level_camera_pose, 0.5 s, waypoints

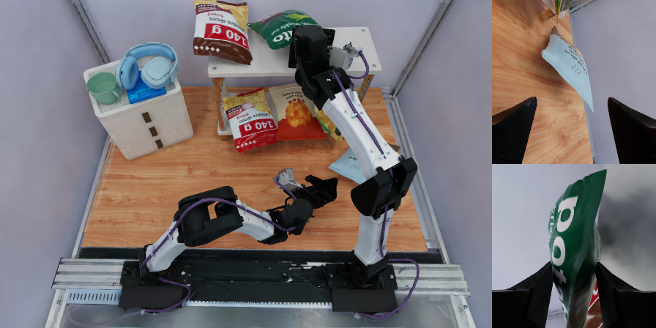R 131 518 698, 19 20 96, 0 98 -20, 46. L 225 828 415, 45 7 89, 45 -88 -16, 83. Camera 953, -2 86 51, 100 2 0
R533629425519520596500598480046 L556707354545507589545412484083

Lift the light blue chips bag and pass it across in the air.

R534625427520514597494599487039 L571713354548517586528404504083
